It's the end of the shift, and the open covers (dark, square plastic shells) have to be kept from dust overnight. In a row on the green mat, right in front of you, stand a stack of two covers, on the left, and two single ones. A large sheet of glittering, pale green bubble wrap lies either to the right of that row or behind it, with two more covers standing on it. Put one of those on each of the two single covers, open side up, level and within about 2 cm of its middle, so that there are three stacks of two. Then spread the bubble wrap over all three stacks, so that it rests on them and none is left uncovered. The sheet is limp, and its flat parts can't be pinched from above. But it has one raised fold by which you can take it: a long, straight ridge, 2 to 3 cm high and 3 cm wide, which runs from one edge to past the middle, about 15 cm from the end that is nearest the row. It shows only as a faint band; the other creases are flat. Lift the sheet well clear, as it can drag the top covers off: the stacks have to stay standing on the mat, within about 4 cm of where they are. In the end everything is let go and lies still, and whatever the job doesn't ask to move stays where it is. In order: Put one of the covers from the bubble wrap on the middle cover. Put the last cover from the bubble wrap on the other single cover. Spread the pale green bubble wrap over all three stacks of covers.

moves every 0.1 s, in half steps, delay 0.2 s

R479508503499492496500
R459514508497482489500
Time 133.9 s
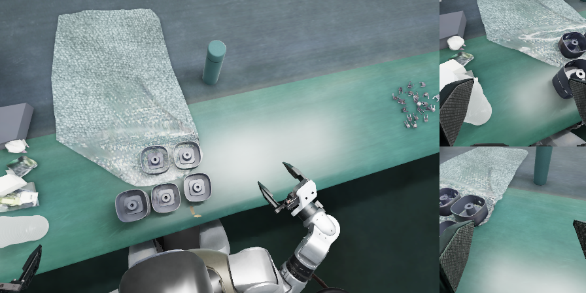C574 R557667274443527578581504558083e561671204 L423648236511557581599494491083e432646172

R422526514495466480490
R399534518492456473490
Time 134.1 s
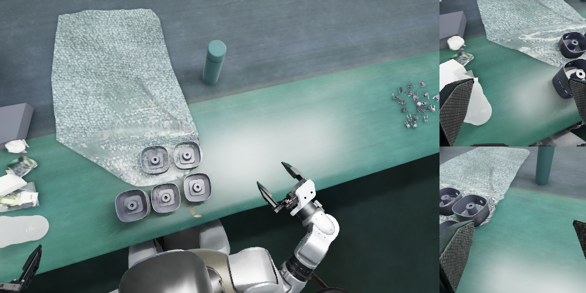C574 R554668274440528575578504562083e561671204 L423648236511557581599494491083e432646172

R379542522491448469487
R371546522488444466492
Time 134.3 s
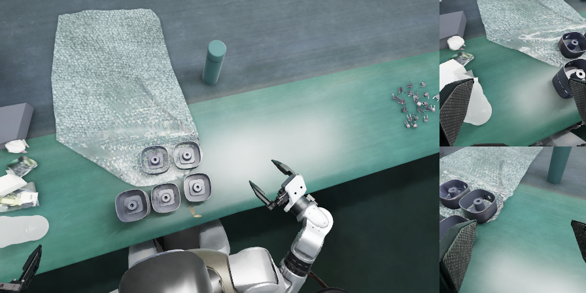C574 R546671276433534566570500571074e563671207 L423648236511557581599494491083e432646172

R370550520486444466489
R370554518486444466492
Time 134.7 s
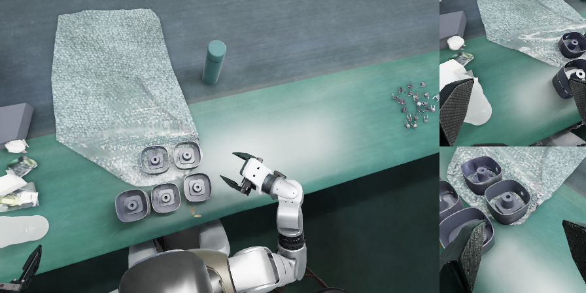C574 R523677280424552539541492591061e568669224 L423648236511557581599494491083e432646172

R377564515482446463489
R379566514483446461492
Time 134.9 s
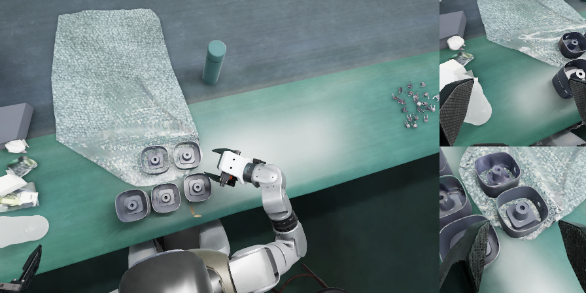C574 R512681283423560524524491597054e566667236 L423648236511557581599494491083e432646172

R394564511482452463490
R405560510486456466493
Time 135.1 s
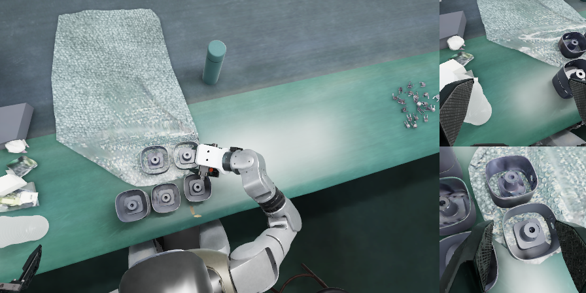C574 R500685285427568510507493600047e560665249 L423648236511557581599494491083e432646172

R434546511490466473494
R454532511495476480500
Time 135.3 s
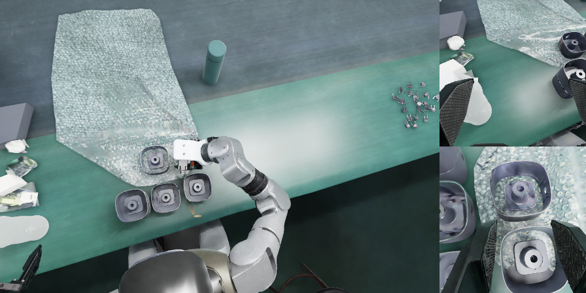C574 R491690285433574496492498600041e552662257 L423648236511557581599494491083e432646172

R479514509498488489500
R488500507503494497500
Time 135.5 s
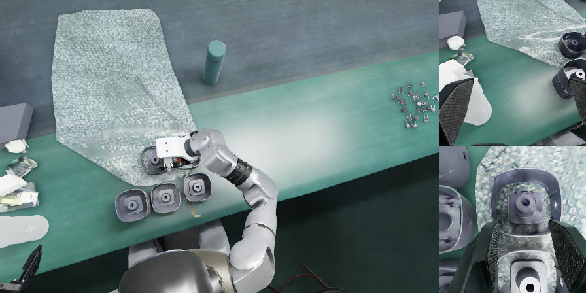C574 R486694286439579488484502599039e546661261 L423648236511557581599494491083e432646172

R496490507
R494486509505498503500
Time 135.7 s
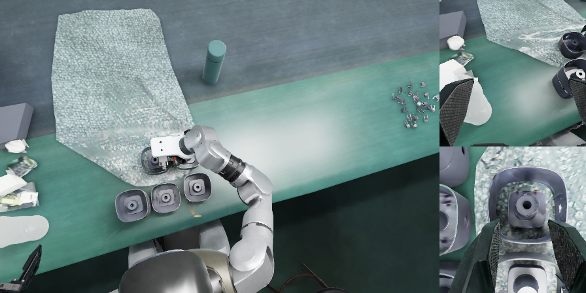C574 R486695286442580486482504598039e545660262 L423648236511557581599494491083e432646172

R492486508
R494486509
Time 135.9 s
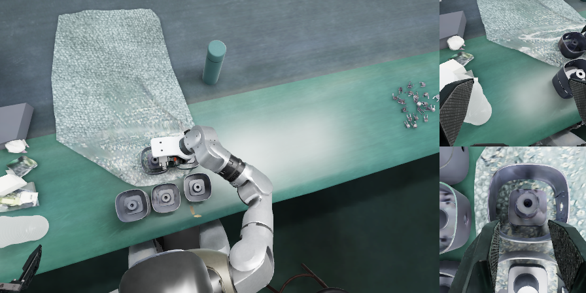C574 R486695286442580486482504598039e545660262 L423648236511557581599494491083e432646172

R494486509
R495490505
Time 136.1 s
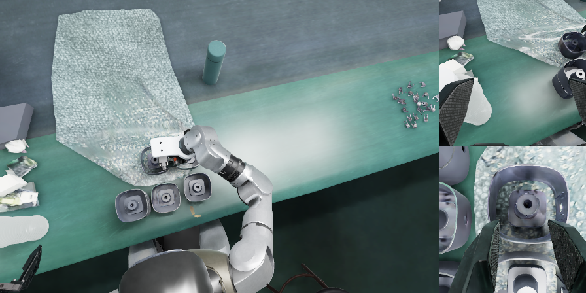C574 R486695286441580486481503598039e544660262 L423648236511557581599494491083e432646172

R497494503
hold
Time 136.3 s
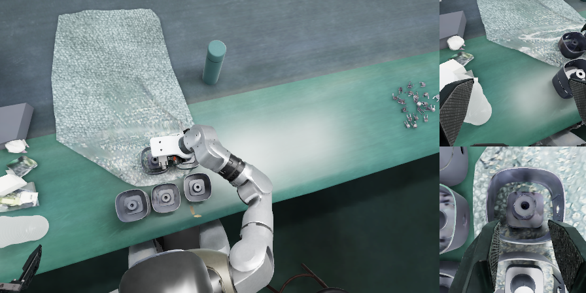C574 R485694286441580487481502598039e544660263 L423648236511557581599494491083e432646172

hold
hold
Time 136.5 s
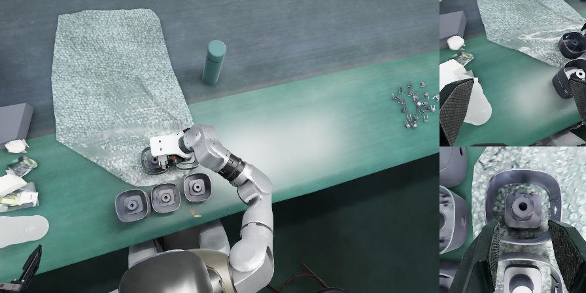C574 R485694287441579487481502598039e544660263 L423648236511557581599494491083e432646172

R484512498
R468526496
R464544495
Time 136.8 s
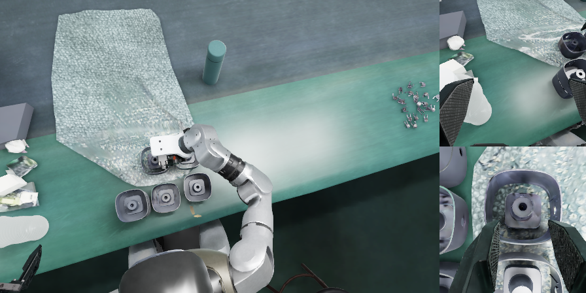C574 R485694286440579487481502598039e543660263 L423648236511557581599494491083e432646172

R472554497
R486552499
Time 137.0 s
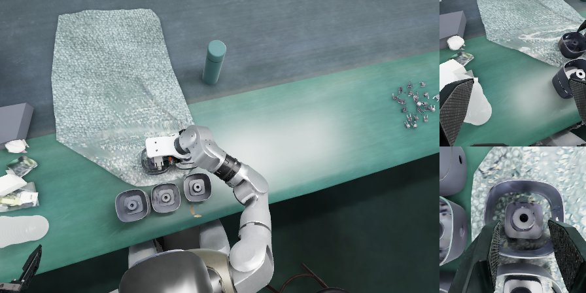C574 R480697286440579487481502598039e541661262 L423648236511557581599494491083e432646172

R496550499
R502534499499500496470
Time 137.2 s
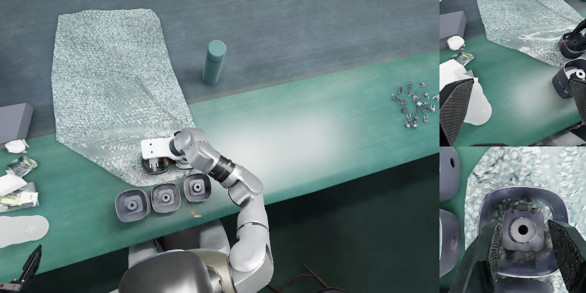C574 R478700286440579487481501598039e539663262 L423648236511557581599494491083e432646172

R501520496499500496470
R503510497500500498483
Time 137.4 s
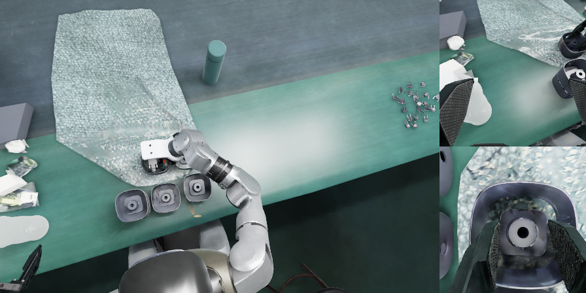C574 R478703286440579487481502598027e538663261 L423648236511557581599494491083e432646172

R503508497500500498486
R503508497500500498486
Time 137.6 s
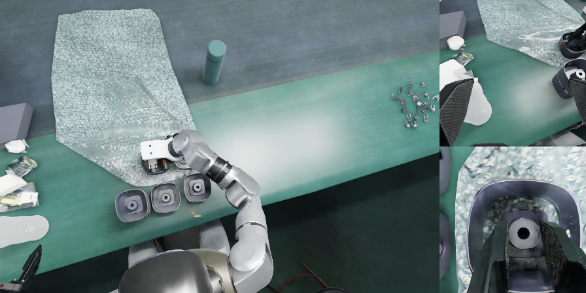C574 R478704286440579487481502598024e538664261 L423648236511557581599494491083e432646172

R503508497499500498486
R503484495
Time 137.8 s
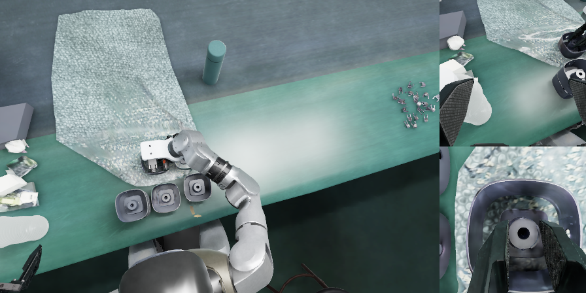C574 R478704286440579487481501598024e538664261 L423648236511557581599494491083e432646172

R503460495
R512420478
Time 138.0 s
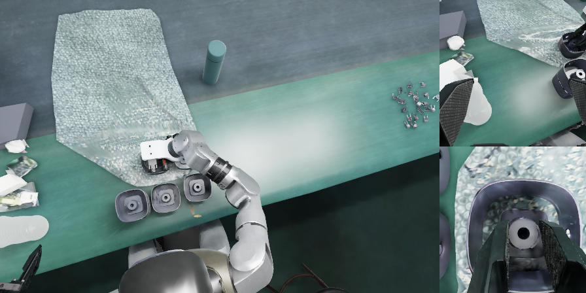C574 R478704286440579488481501598024e538663261 L423648236511557581599494491083e432646172

R513392464
R531418433500498502490
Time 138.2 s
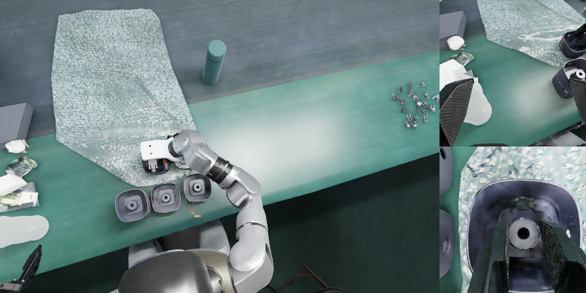C574 R479699285442581488482501598024e539662262 L423648236511557581599494491083e432646172

R541456409
R541486417
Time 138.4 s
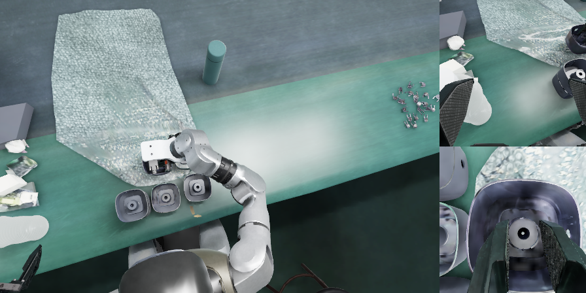C574 R481691281442581489482500598024e543661262 L423648236511557581599494491083e432646172

R527488439
R511490470
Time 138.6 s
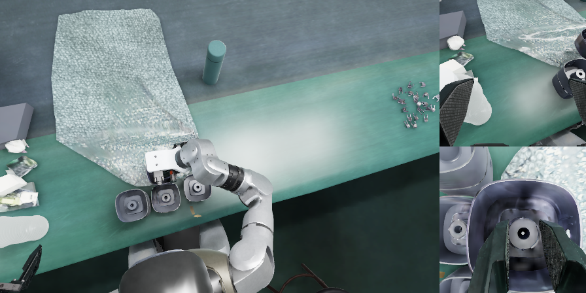C574 R486690273442581487481502598024e547662260 L423648236511557581599494491083e432646172

R505494487
R502496499
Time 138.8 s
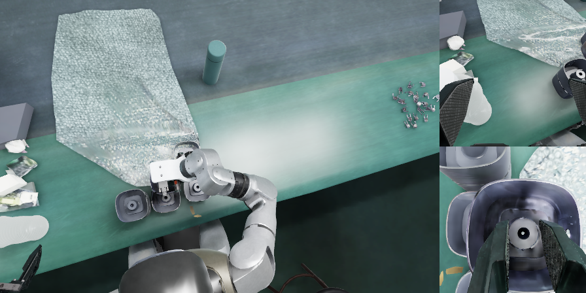C574 R487689269442580487480501598024e548663259 L423648236511557581599494491083e432646172

hold
hold
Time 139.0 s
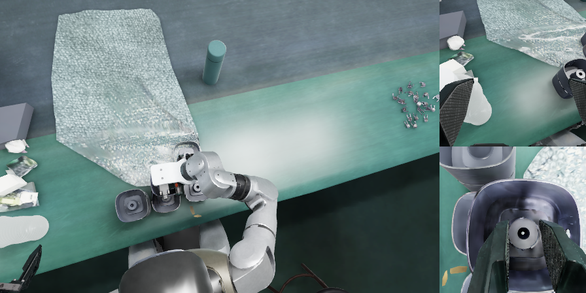C574 R487689269442580488480501598024e549663259 L423648236511557581599494491083e432646172

hold
hold
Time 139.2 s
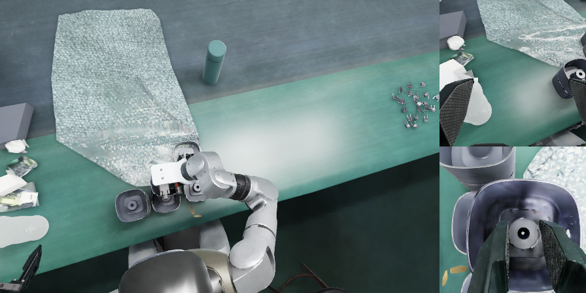C574 R487689269442580488480501598024e549663259 L423648236511557581599494491083e432646172

hold
hold
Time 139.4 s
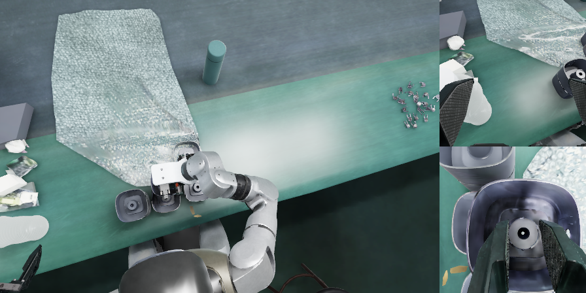C574 R488689269441580488481501598024e549663259 L423648236511557581599494491083e432646172

hold
R497500477
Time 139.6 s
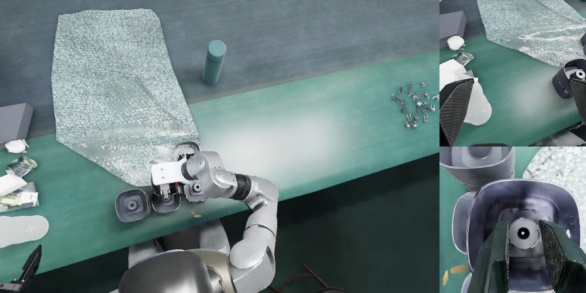C574 R488689269441580488481501598024e549663258 L423648236511557581599494491083e432646172

R495502452
R494508439
R496516441
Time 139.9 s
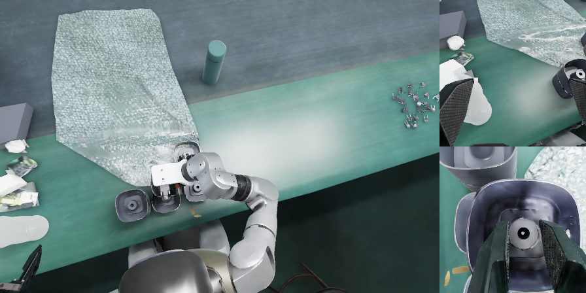C574 R487688266441580487481502598024e549664258 L423648236511557581599494491083e432646172

R498524465
R500530484
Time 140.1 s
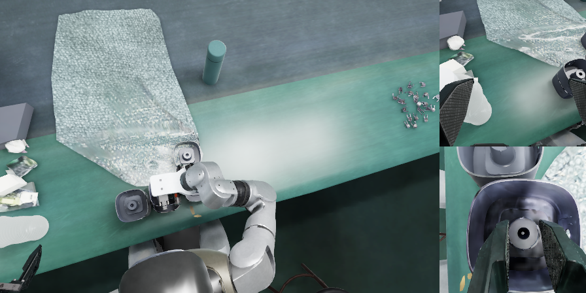C574 R487689260441579486480503598024e548666256 L423648236511557581599494491083e432646172

R499522496
R496512499
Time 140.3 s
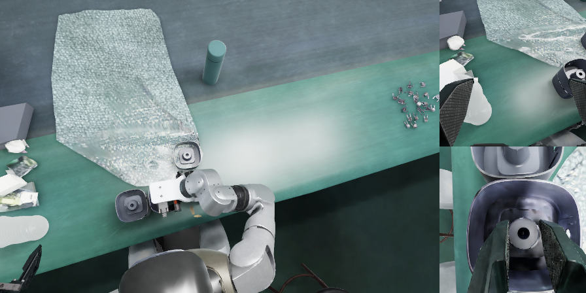C574 R487692258441580486481503598024e548668255 L423648236511557581599494491083e432646172

R498504500502500500514
R498504500502500500513
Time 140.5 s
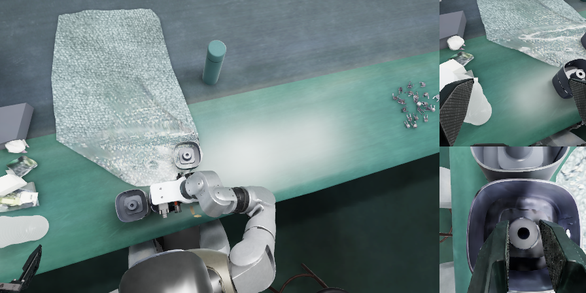C574 R487693258441580486481502598024e549668254 L423648236511557581599494491083e432646172

R498502500502500500510
hold
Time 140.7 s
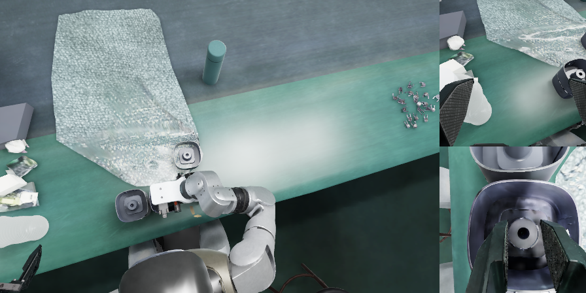C574 R487693258441580486481502598035e549668254 L423648236511557581599494491083e432646172

hold
hold
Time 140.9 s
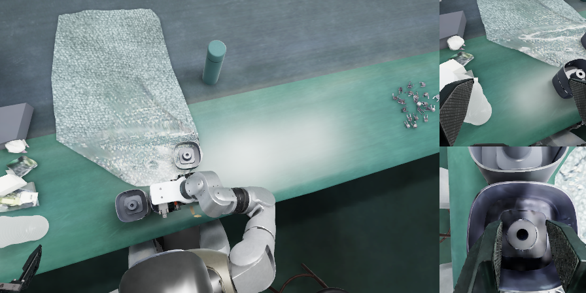C574 R487693258441580487481502598035e549668254 L423648236511557581599494491083e432646172

R500480498
R500458500
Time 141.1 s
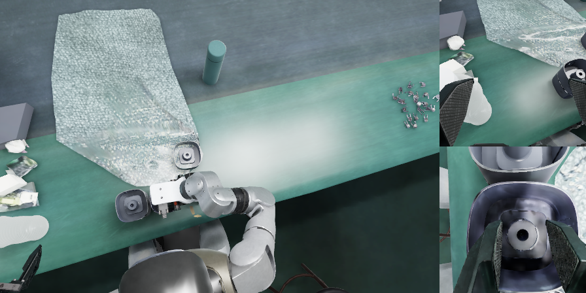C574 R487693258441580487481502598035e549668254 L423648236511557581599494491083e432646172

R513432515
R523418530
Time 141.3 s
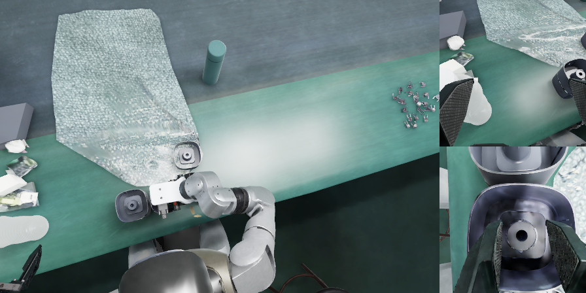C574 R486690259441580489480499598035e548667256 L423648236511557581599494491083e432646172

R548446565
R564480592494502501500
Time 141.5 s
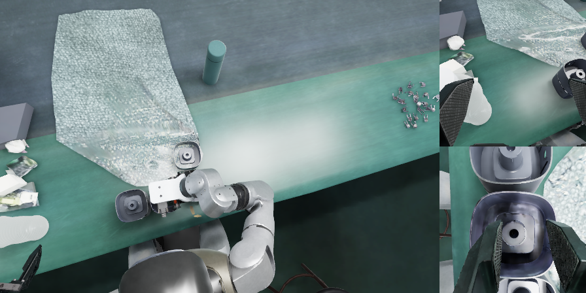C574 R488683261441580490480498598035e548663259 L423648236511557581599494491083e432646172

R570520608
R564536608
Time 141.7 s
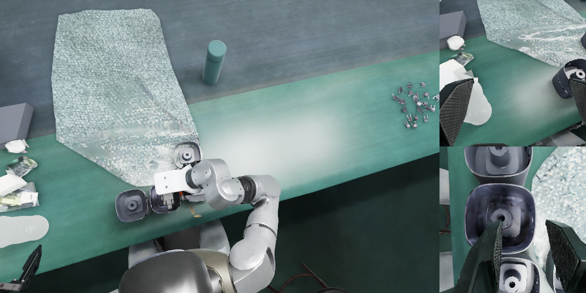C574 R494681269442581489482501598035e553659260 L423648236511557581599494491083e432646172

R556546598e527484490
R554548589e514482501
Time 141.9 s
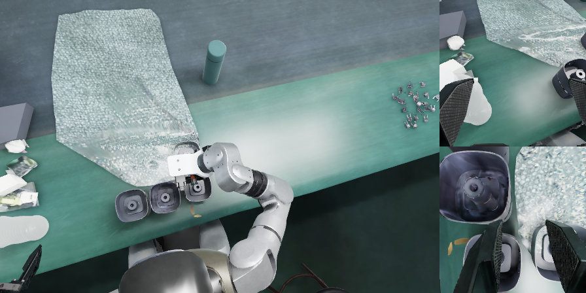C574 R500685277442580487481502598035e557658258 L423648236511557581599494491083e432646172

R540538563
R524526543
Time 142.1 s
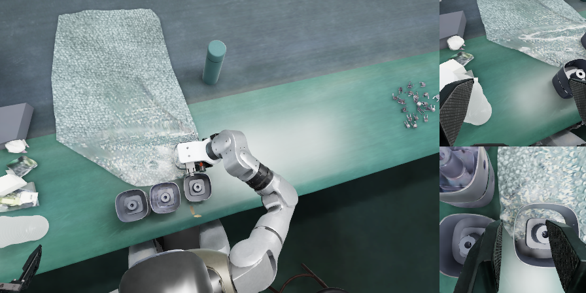C574 R505690285442581488481502598035e559657257 L423648236511557581599494491083e432646172

R512508526
R505500514
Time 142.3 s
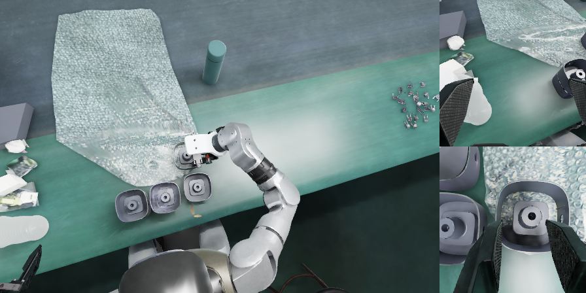C574 R507693289442580487481502598035e559656257 L423648236511557581599494491083e432646172

R501494506
R499492504
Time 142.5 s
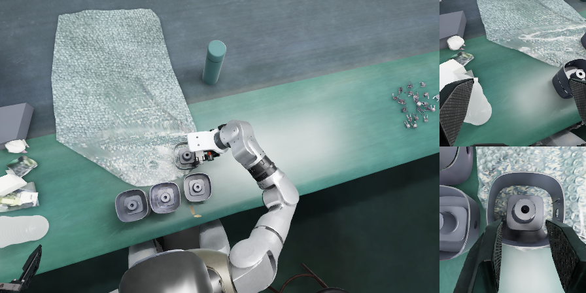C574 R508694290441580487481502598035e559657258 L423648236511557581599494491083e432646172

R499492504
R499492504
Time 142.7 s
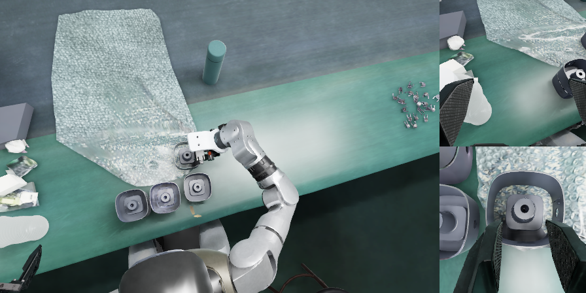C574 R508694290441580487480502598035e559656258 L423648236511557581599494491083e432646172

R501492506
R501494504
R501494504
hold
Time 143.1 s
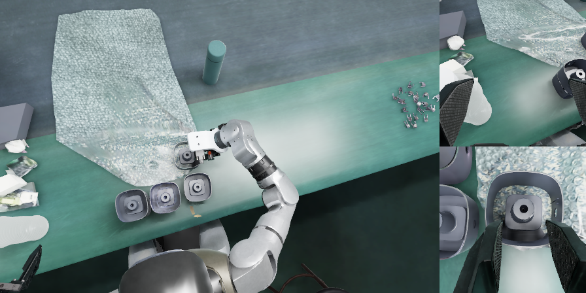C574 R508694291441580487481501598035e559656258 L423648236511557581599494491083e432646172

hold
hold
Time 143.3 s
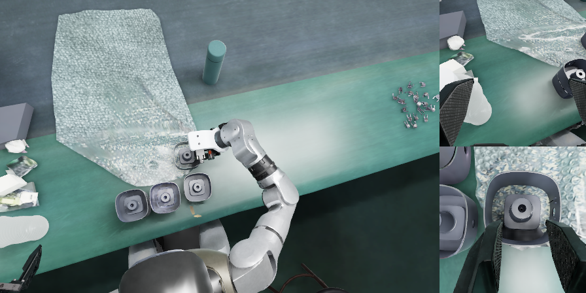C574 R508694291441580488481501598035e559656258 L423648236511557581599494491083e432646172

hold
hold
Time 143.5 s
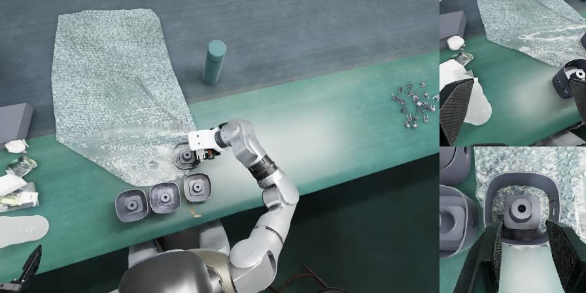C574 R508693291441580488481501598035e559656258 L423648236511557581599494491083e432646172

R486514499
R470530495
R466546494
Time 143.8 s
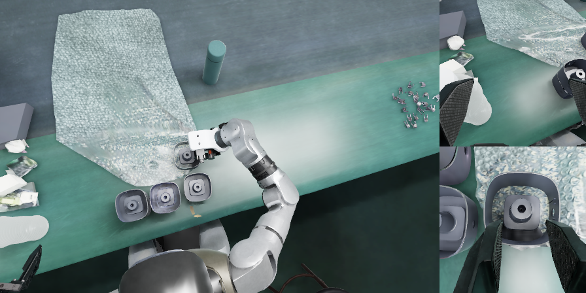C574 R508693291441579487481501598035e558657258 L423648236511557581599494491083e432646172

R473556493
R484554496
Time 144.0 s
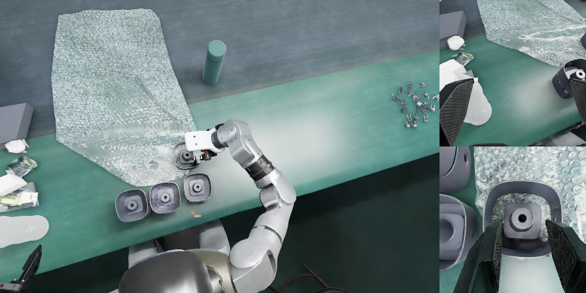C574 R504696290439578486481502598035e556658258 L423648236511557581599494491083e432646172

R493552496
R499536498501500496474
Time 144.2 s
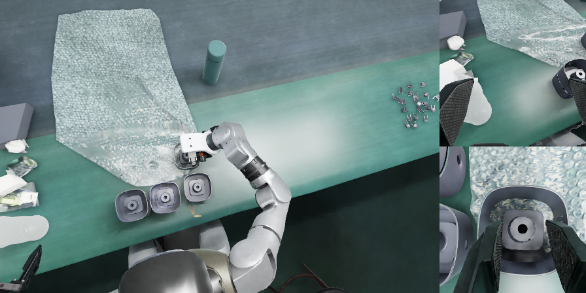C574 R502700290439578487481502598035e555660258 L423648236511557581599494491083e432646172

R501522496501500496474
R501510494501498496485
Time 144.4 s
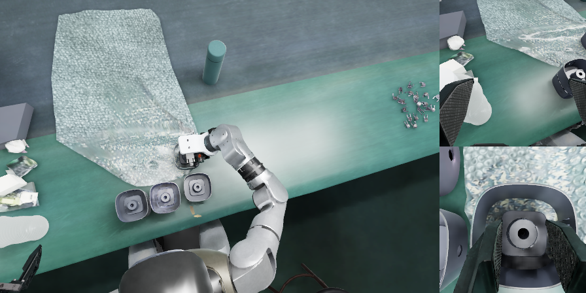C574 R502703290439579487481502598025e554661258 L423648236511557581599494491083e432646172

R501510494501498496486
R501510494499498498486
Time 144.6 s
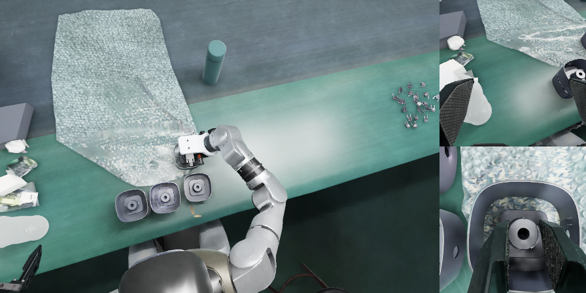C574 R501704290440579488481501598024e554661258 L423648236511557581599494491083e432646172

R501510494499500498486
R501488494
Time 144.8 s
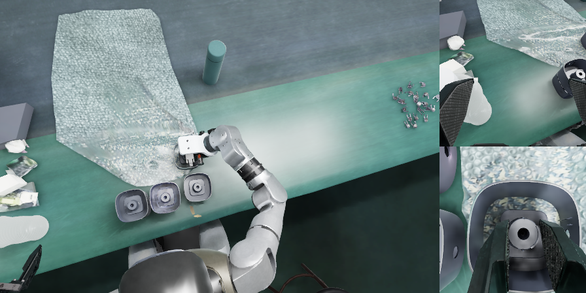C574 R501704290440579488481501598024e554661258 L423648236511557581599494491083e432646172

R501466494
R508428483
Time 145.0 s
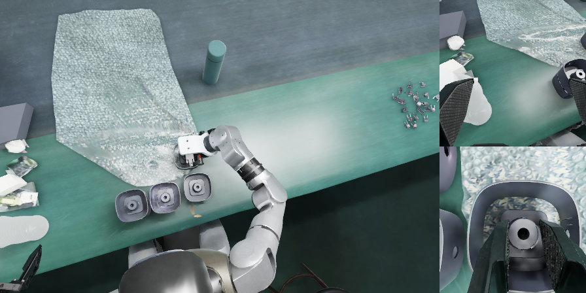C574 R501704290440579488481501598024e554661258 L423648236511557581599494491083e432646172

R510398478500504500490
R522412452501504504490
